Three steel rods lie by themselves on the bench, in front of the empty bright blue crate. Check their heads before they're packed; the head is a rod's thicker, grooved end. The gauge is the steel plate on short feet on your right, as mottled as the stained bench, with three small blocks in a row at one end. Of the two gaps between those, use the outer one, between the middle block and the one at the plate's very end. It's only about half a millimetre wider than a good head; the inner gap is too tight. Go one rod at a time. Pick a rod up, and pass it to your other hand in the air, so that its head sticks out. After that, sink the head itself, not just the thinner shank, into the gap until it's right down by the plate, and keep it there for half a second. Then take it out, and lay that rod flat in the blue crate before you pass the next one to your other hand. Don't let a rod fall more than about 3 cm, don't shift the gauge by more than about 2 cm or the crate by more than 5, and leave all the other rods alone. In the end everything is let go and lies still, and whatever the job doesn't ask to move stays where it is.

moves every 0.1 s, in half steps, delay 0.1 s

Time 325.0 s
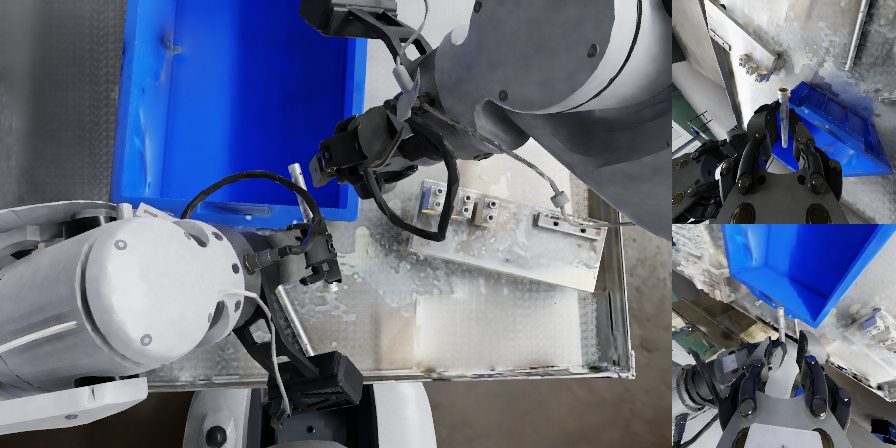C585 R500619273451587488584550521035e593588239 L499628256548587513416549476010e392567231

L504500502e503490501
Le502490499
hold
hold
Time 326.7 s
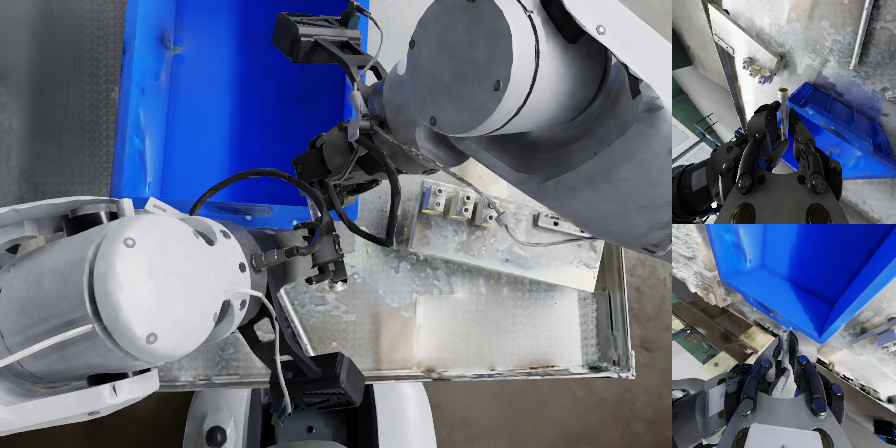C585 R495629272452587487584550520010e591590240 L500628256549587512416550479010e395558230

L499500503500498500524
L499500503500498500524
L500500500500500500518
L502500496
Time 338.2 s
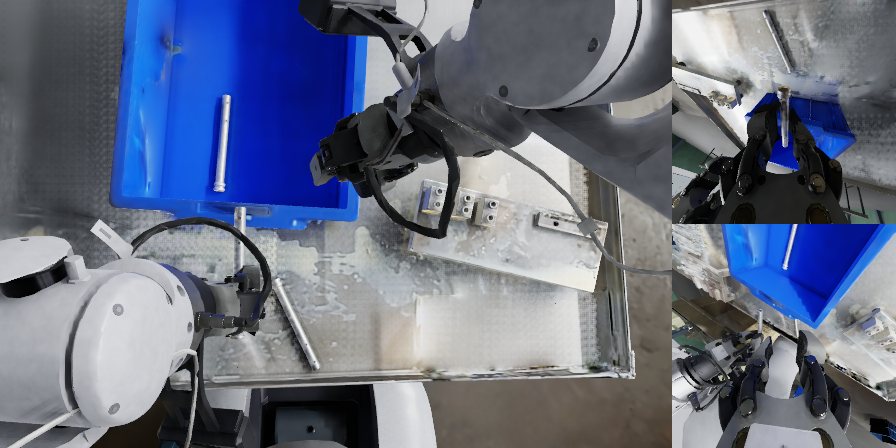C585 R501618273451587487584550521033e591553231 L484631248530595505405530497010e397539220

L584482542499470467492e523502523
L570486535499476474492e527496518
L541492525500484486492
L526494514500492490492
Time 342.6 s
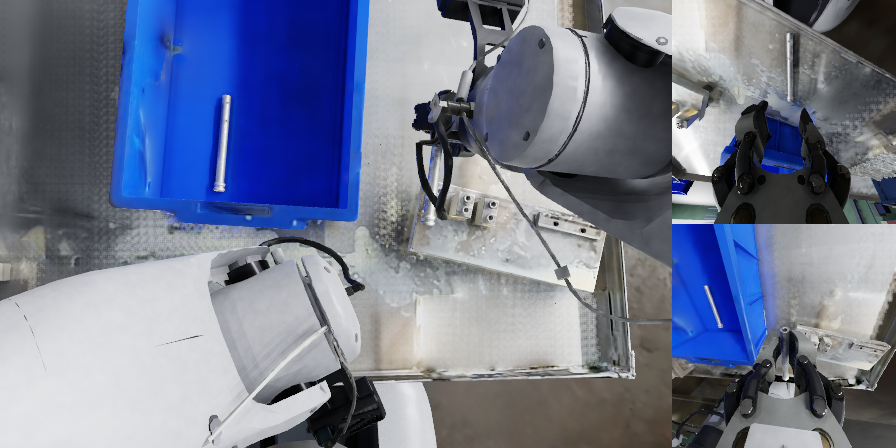C585 R532635290493596526599510489010e596552227 L491652239503600496409501459040e436531229

R563538525510518483490e483480500 L485556496
R538540513507510488490 L489536495
R515532504503504493490 L496516498
R503526498 L497506499
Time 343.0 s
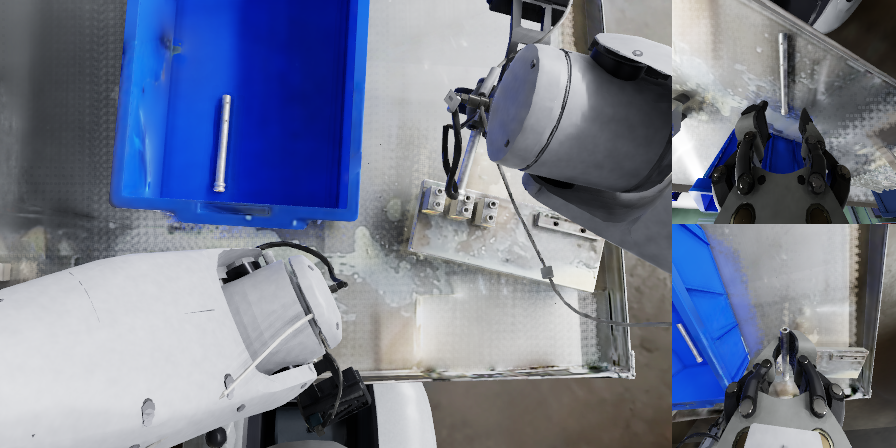C585 R544641296507594534597501477010e595551227 L489662238502600495409500458040e438537233

R501514497e484486501
R502506499e486482497
R504496502
hold
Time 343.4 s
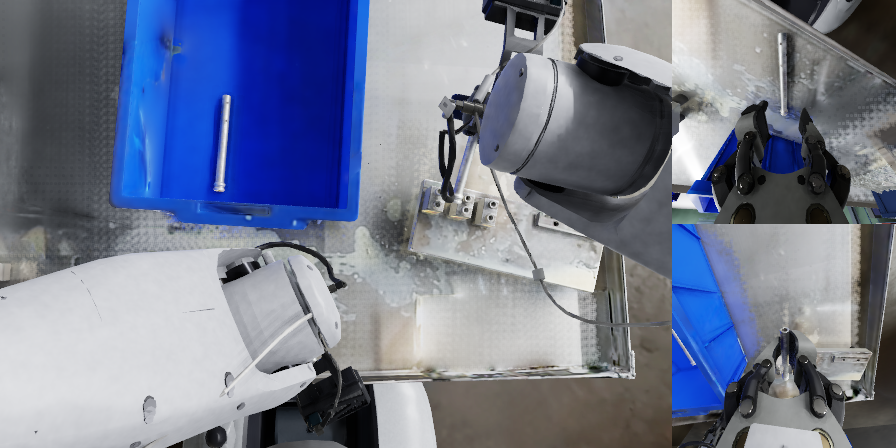C585 R544644295508594533597500477010e593551228 L488662238502600495409500458040e438537234

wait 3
R500506500
R500510500
R499518498
R499520496e477480501
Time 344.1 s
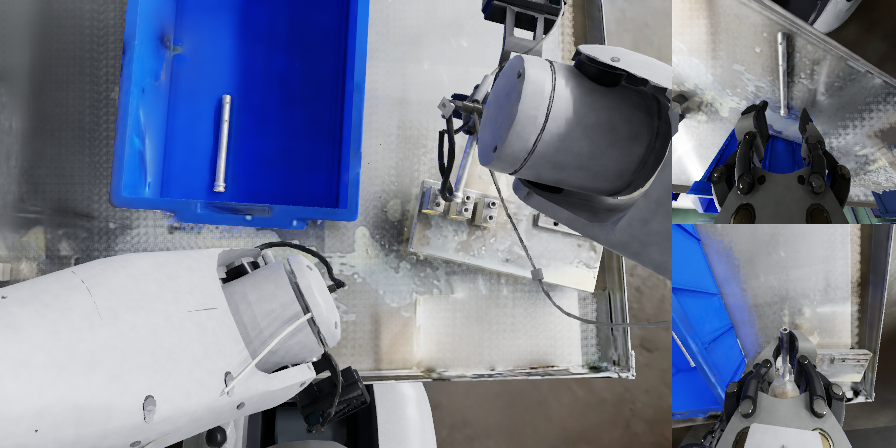C585 R544645296508594534597500477010e593550228 L488662238502600495409500458040e438537234

R499522496e470474501
R507516503
R503522501
R500528500
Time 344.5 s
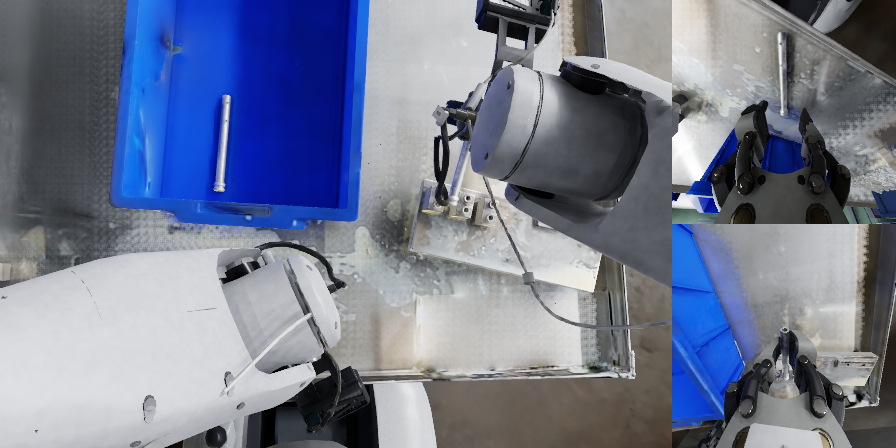C585 R544649295508594534597500477010e589548229 L488662238502600495409500458040e438537234

R500530500e471490508
R500530500e466482507
R501516502
R501510502
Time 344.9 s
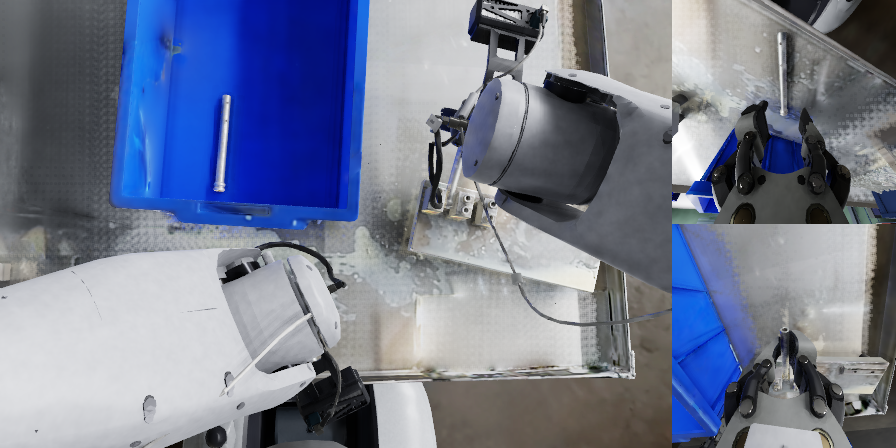C585 R544654295508594533597500477010e585547230 L488662238502600495409500458040e438537234

R501506502
R500504500e486490500
Re487490499
hold
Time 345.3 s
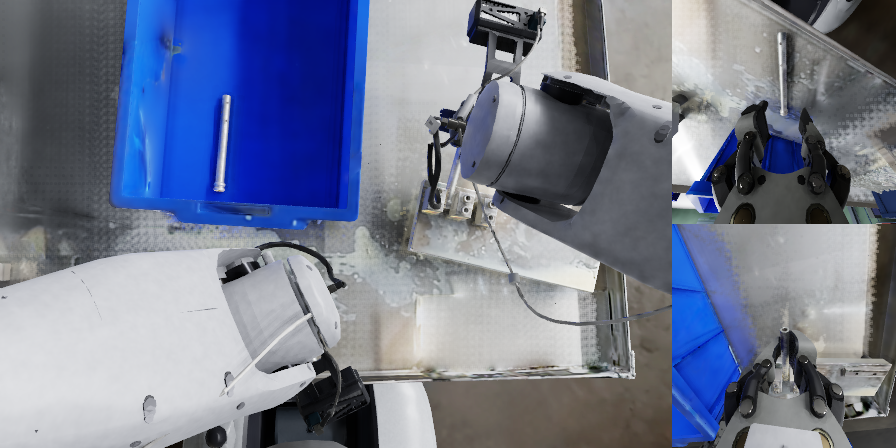C585 R544655295508594533597500477010e584547231 L488662238502600495409500458040e438537234

hold
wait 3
R501488502
R501474502
R502446503
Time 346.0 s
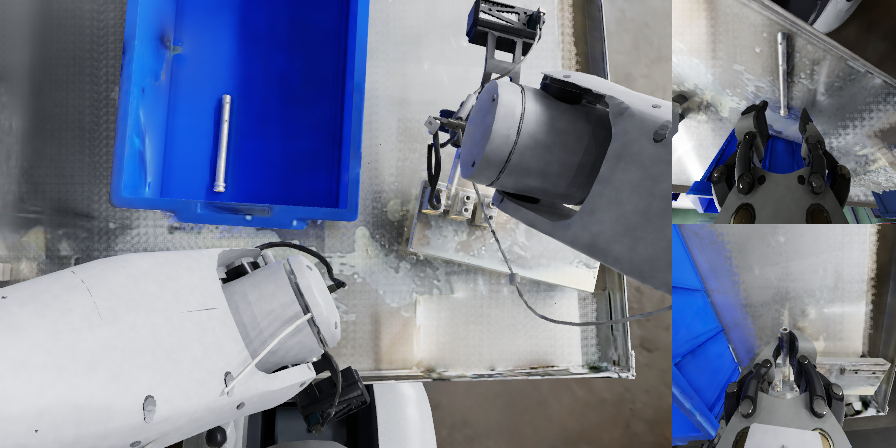C585 R544654295508594533597500477010e583545230 L488662238502600495409500458040e438537234

R499426503e485448464
R458424509495494513490e476456473
R419430517487488523490
R390440524486486529490
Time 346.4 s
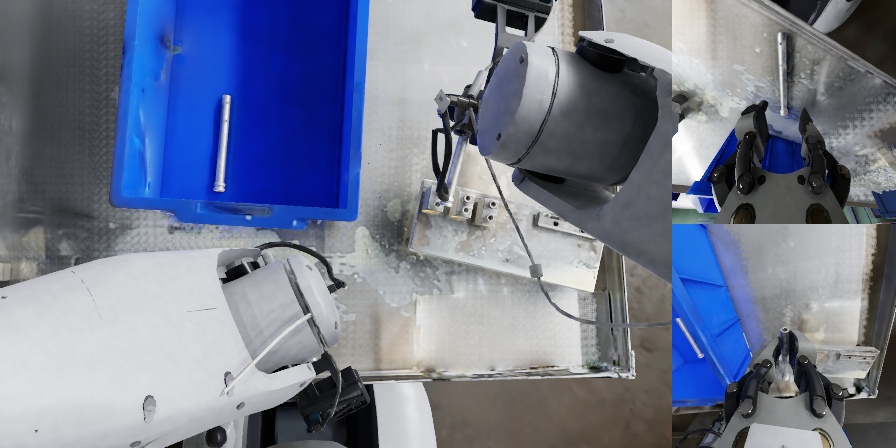C585 R539642295501596528598505479010e580539226 L488662238502600495409500458040e438537234

R374450525485484532490
R365472522485486527490
R363488523489488522490e449550552
R359502521489488520490e441562555
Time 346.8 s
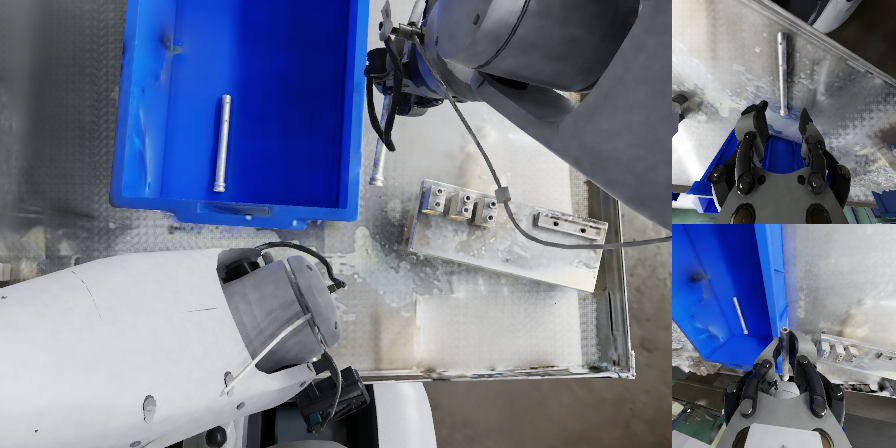C585 R514633300479596517596523488010e572543231 L488662238502600495409500458040e438537234

R360508518488490521490
R376530514491492516490
R391546511492494513490
R423578504493496507490
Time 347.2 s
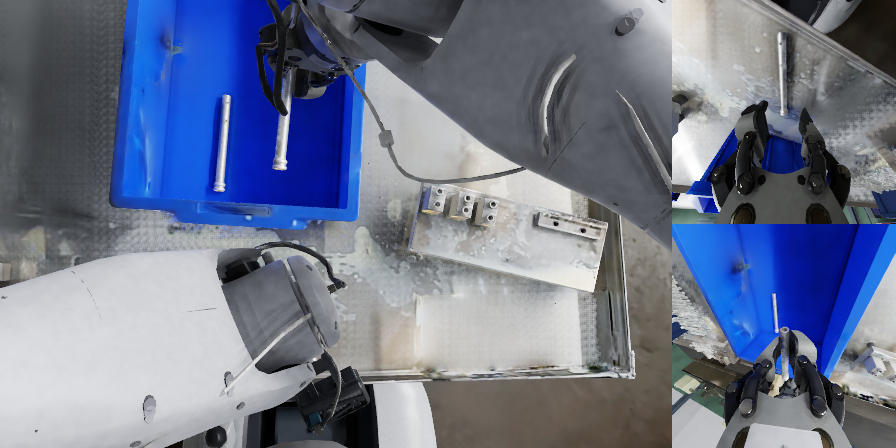C585 R486638304465593508593535492010e558557241 L488662238502600495409500458040e438537234

R445600504496496505490e466588528
R469624497e484598526
R479636495
R487612492
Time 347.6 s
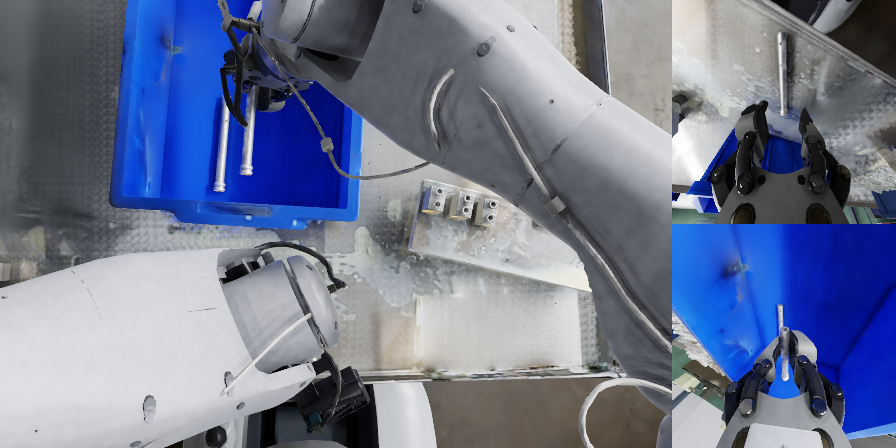C585 R479657305463593507593537493010e552571246 L488662238502600495409500458040e438537234

R493582493
R497544499
R499524498
R500506500500500500516
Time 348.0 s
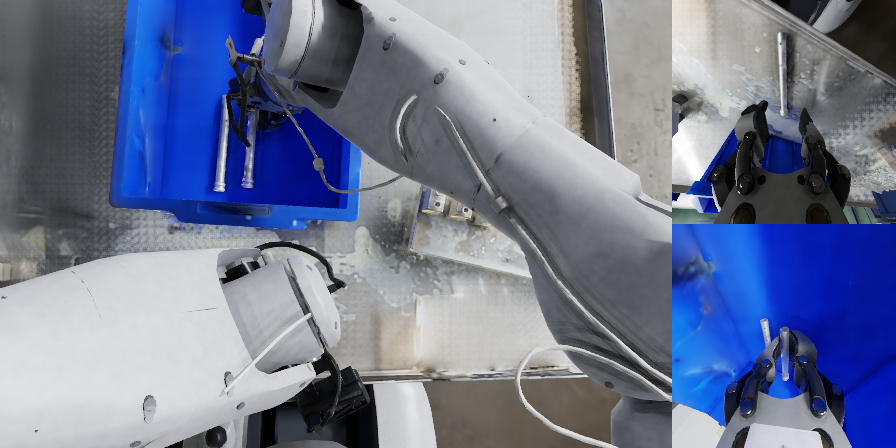C585 R477671304463593505593537493010e549581247 L488662238502600495409500458040e438537234

R500502500500500500516
R500500500500500500513
hold
hold
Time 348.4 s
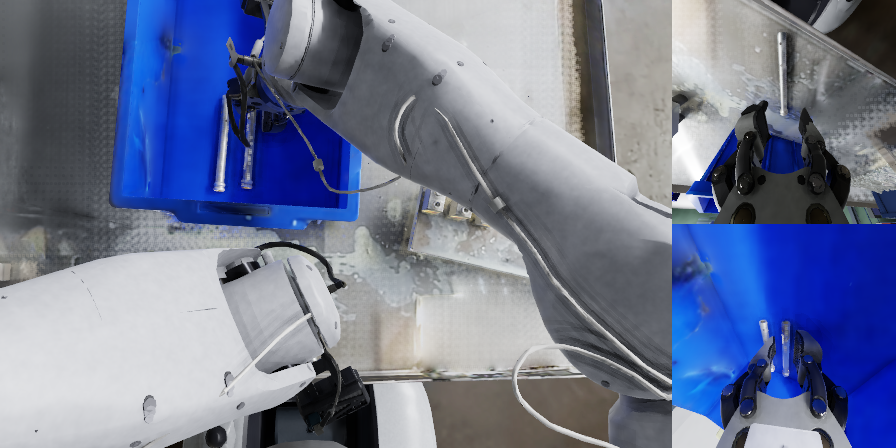C585 R477672304463593505593537493025e549582247 L488662238502600495409500458040e439537234

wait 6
R500492500 L501514502504500502500
R500486500 L501526502507500503500
R500470500 L499542496505500504493
R500458500 L499552496505500504493
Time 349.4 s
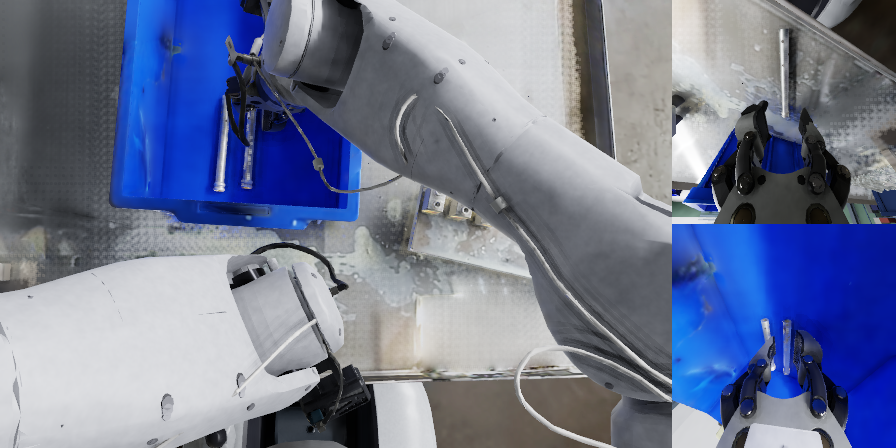C585 R477670304463593505593537493025e549580247 L489667239501600499410501457038e442540235

R499448503 L499544496502500503495
R501446502 L498532497
R500446500 L500520500e499522513
R500446500 L500514500e495518511
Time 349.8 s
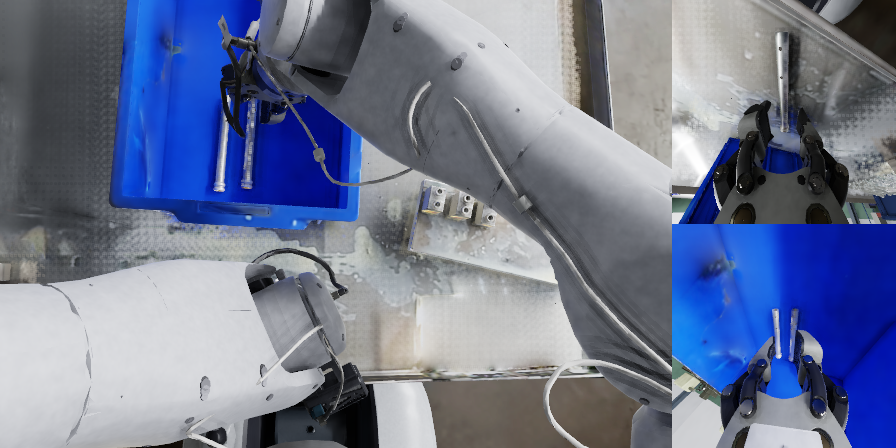C585 R477661304463593505593537493025e550575246 L488674238500600501410500457033e445544238

R498446501e515480497 L503506498499500498468
R499446503e515482497 L503500501500500500468
R497446499 L503482501500500500480
R500446500 L503464501500500500492
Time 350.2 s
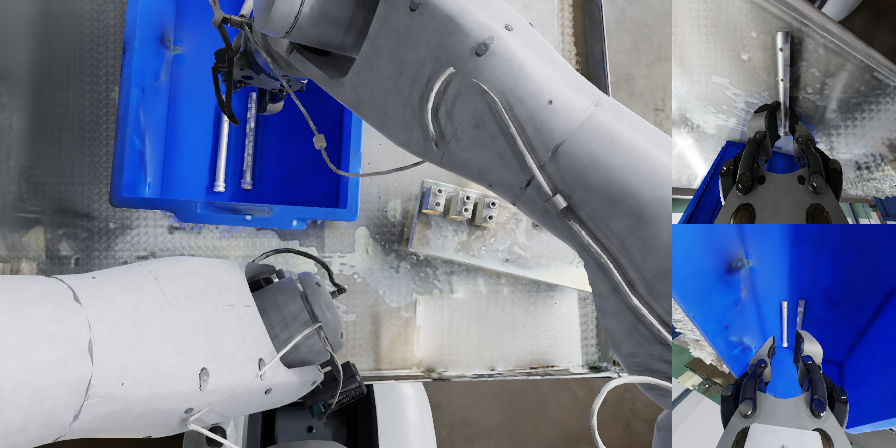C585 R477649304463593505593537493025e552570246 L488674238499600500410499457010e444544238

R502448499 L500444500499482498492
R503448498 L497432499500462500492
R507452495501496502500 L493438505502444499492
R510454493 L491446504502432499492e466466475
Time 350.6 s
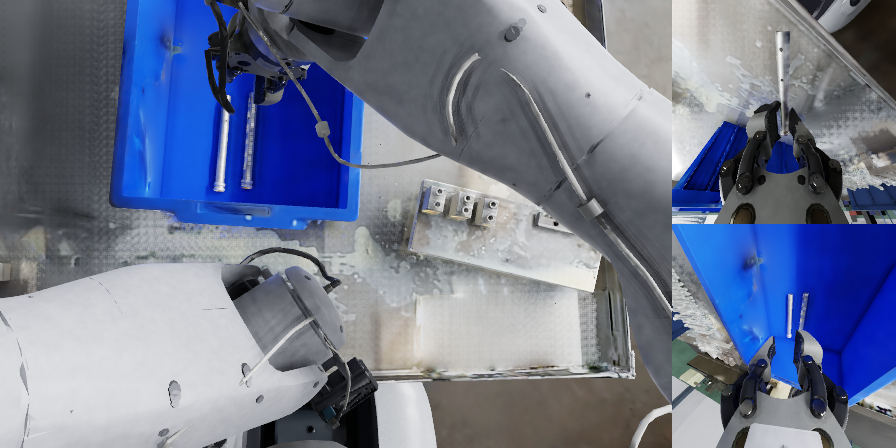C585 R478639304463593505593537494025e554564244 L487663238500600499424499435010e440537233

R514458493499496503500 L486450505503428501492e463472477
R517458489498494504500 L491452501502428499492
R521462488501492504500 L488452501502428499492
R523462487501492504500 L488450503502428499492
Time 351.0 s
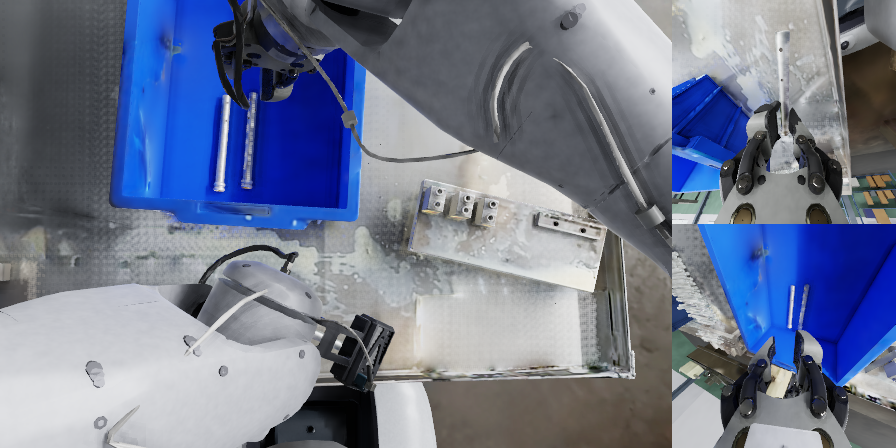C585 R480633302461592503592539497025e558560243 L485654238500600500463500407010e434532229

R526466482498490504500 L488452503499430498492e456484479
R528468481499490506500 L489454505499428498492e450492483
R532472480499488506500 L496458505495428493492
R536474478499486506500 L500460507493432490492
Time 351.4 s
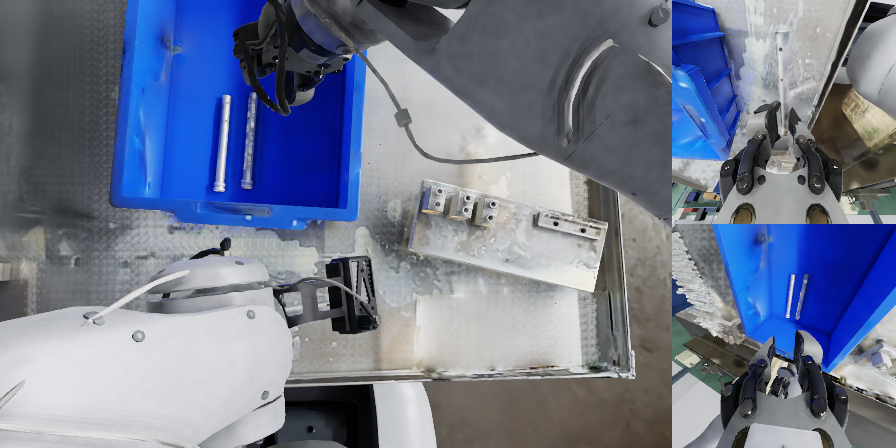C585 R485626298458591499591542504025e564556241 L482645239501600499517498402010e425528224

R539476476499488506500 L501464512489432488492
R540478473499488506500e553498488 L501466516487430485492e433520495
R537480472499488506500e551500489 L504470519486430480492e423532497
R530480470497488507500 L511472517484432477492
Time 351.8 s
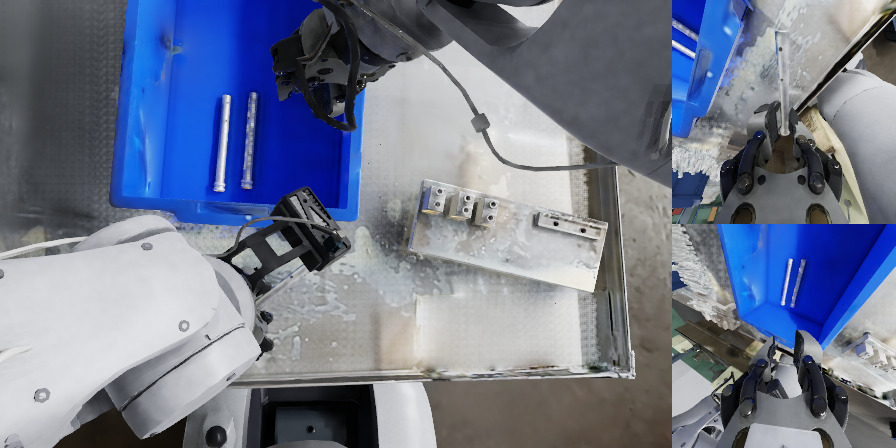C585 R493622292454589493588546513025e574554238 L482638242514599493568485428010e413530221

R528484466498488504500 L512474518484432477492
R525484466501490504500 L509474520484432477492
R523488463501492504500 L516476523485434474492e428550491
R519490460499494503500 L525478526487436470492e428560494
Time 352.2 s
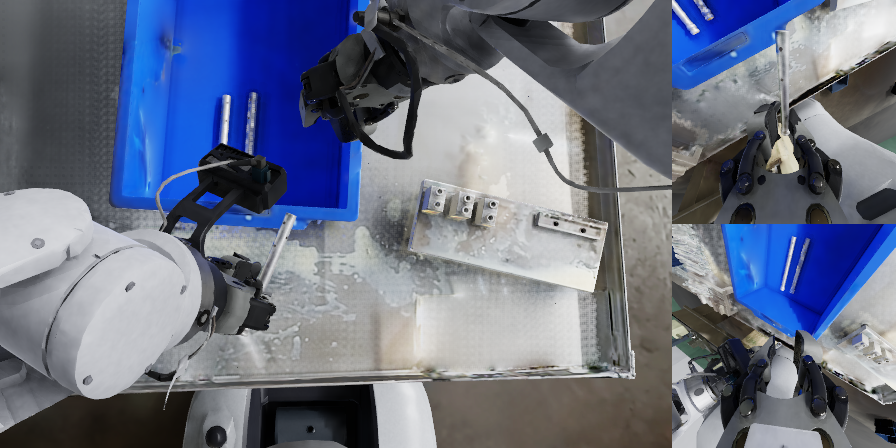C585 R499619285452587489585549519025e582553235 L484632247534594495590466472010e400537219

R512494458499496503506 L546478529490440464492
R509496457501496502506e538506484 L557480534493444461492
R506496462500498500506e533508487 L558486531497456463492
R500498468 L557490526500466468492
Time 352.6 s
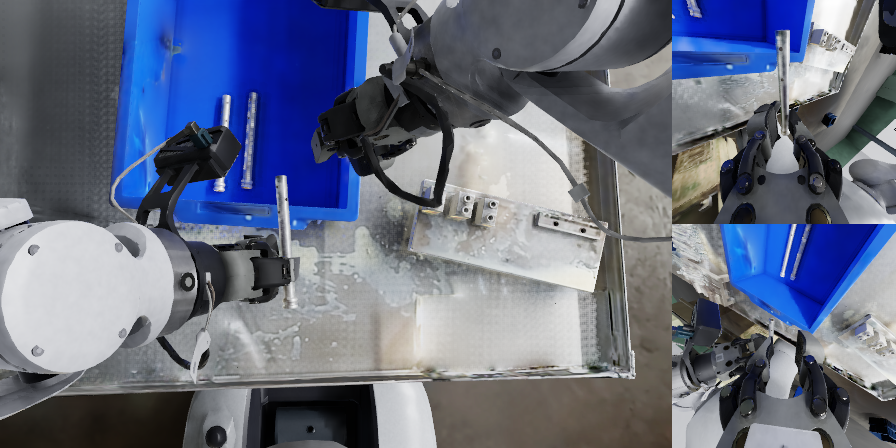C585 R501619278452587488584549521031e588552232 L493629253555583507583445507010e391546219

R500502476 L541494518500478478492
R501500484 L527496508501488487492e496526512
R500496493 L513496505501496494492e495518506
R499496498 L506496498
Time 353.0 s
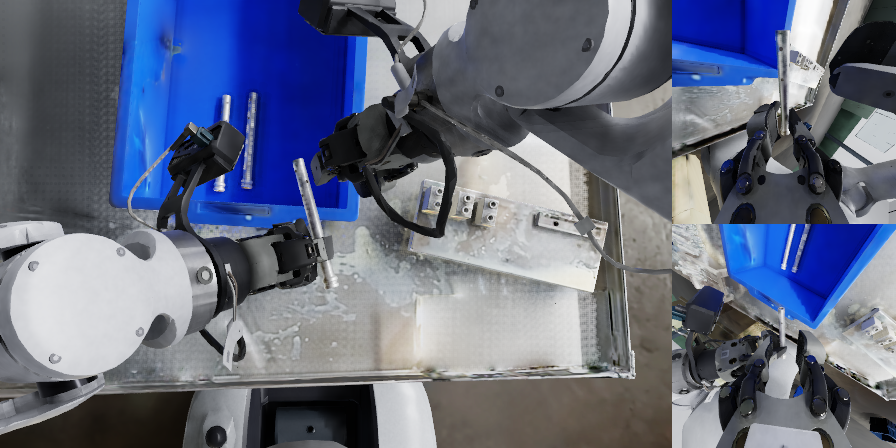C585 R501619273452587487584549521033e590553231 L500628257564575516573434518010e390551222

L501496502
hold
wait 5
R489516498
R478532496497502499500
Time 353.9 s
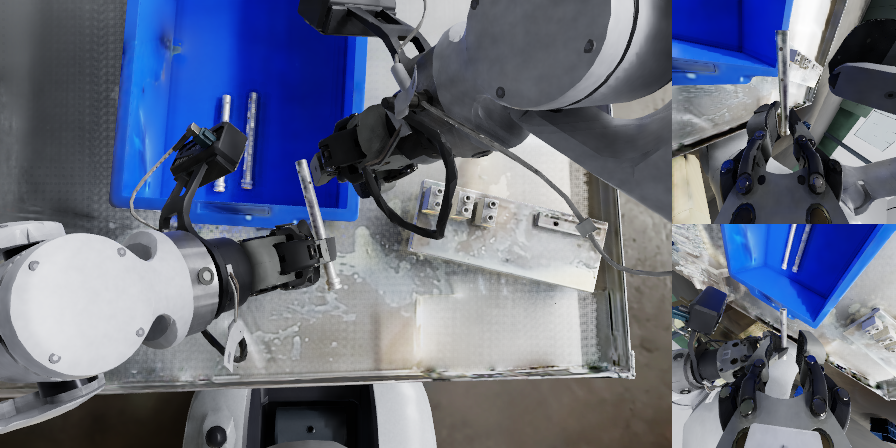C585 R500619274452587488584550521033e590553231 L501627257565575516572433518010e389552222

R472546488
R470550489
R479536490
R486524490
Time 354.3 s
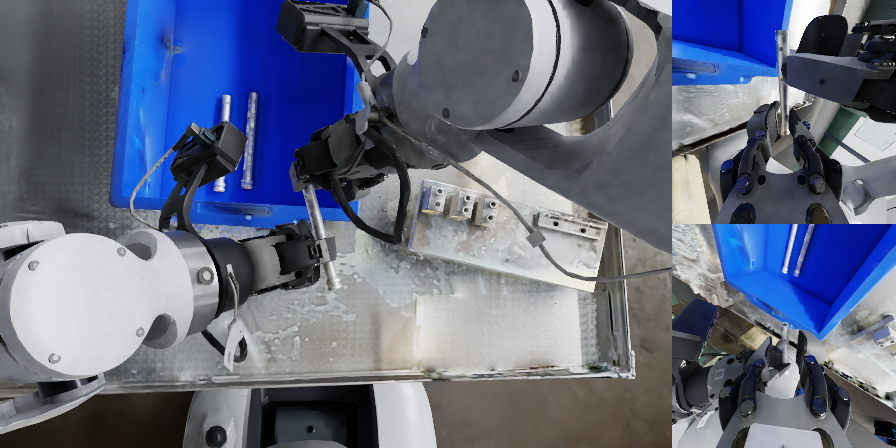C585 R495626273452587488585550520033e588556234 L501627257565575516572433518010e389552222

R494512495498500501466e500514507
R497506495498500501466e502512503
R499502498498500501480
R499500498500498500490
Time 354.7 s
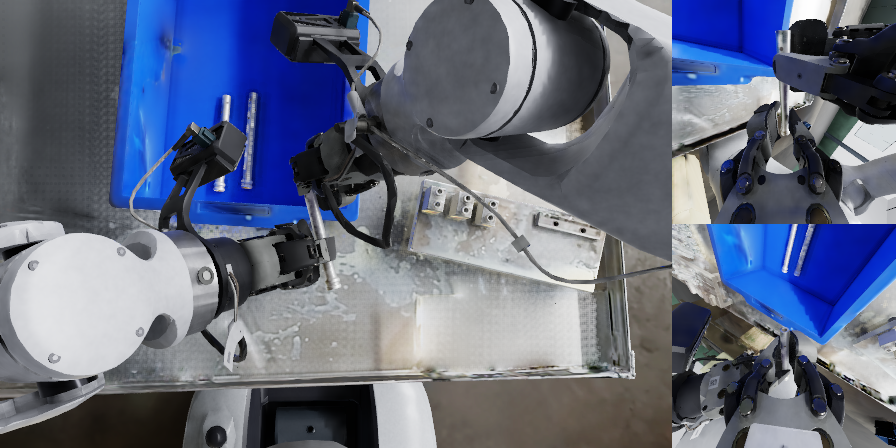C585 R494629272452587487585550519011e587558235 L501627257564575516572434518010e389552222

R499500498500498500490
R499500498498498501490
L500500500499500498524
L500500500500500500524
L500502500500498500518
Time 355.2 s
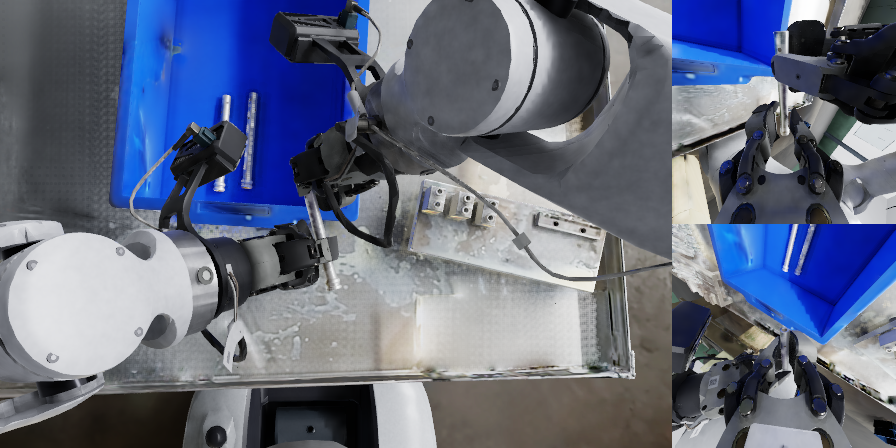C585 R494629272452586486584550520011e587558235 L501627257565574516572433518029e389552222

hold
L501502497
hold
hold
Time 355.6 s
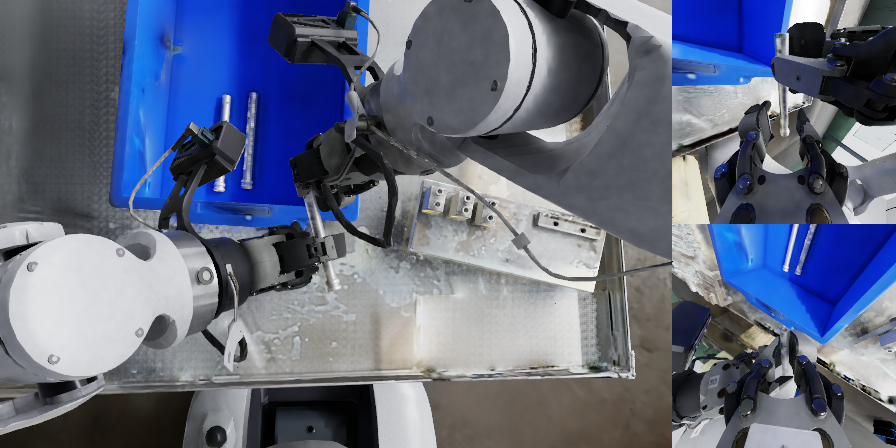C585 R494629272451586486584550520011e587558235 L501627257565574517572433519032e388552221

L479478495
L459458489
R513502505504504495490 L427452489502498511500
R525504512506508491490 L405458485502496521500
R557508526512518482490 L396468486503494525500
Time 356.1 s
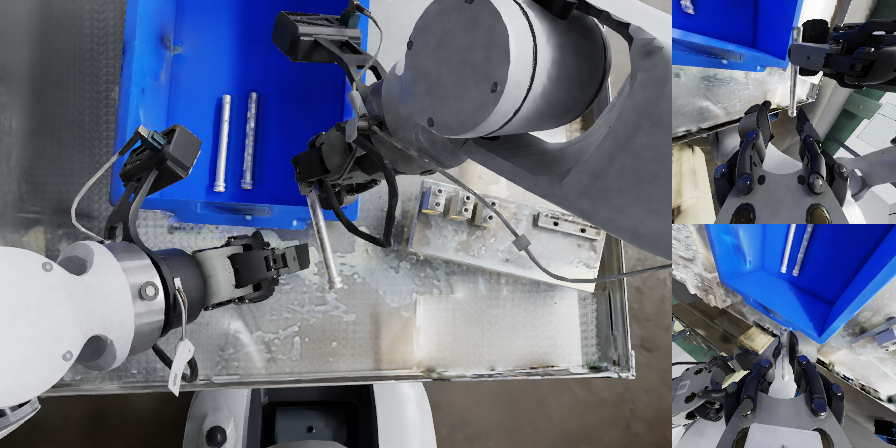C585 R495629273453587488585548519011e588557235 L489621254560578516576438520032e381552212

R582514538517526476490 L392478487502494528500e456522428
R605514547521532471490 L409486487501496523500
R618516552523536467490 L428486491502496518500
R624516553524536464490e529490475 L451492492502498513500
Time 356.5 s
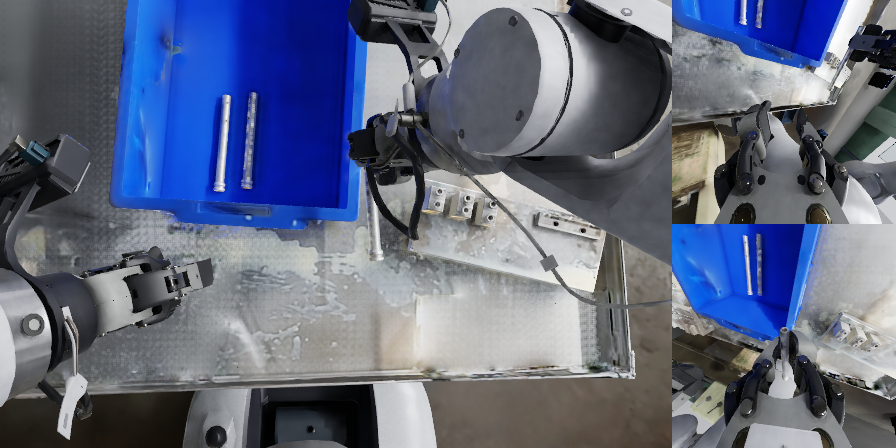C585 R513632281470595508595530506011e593554230 L469617251544588518586453522032e374555199

R623516552524536464490 L471494496501498509500
R609522546522534468490 L484498499e503478483
R600528543521530471490 L493498500
R566538525512518482490e483478500 L498500501
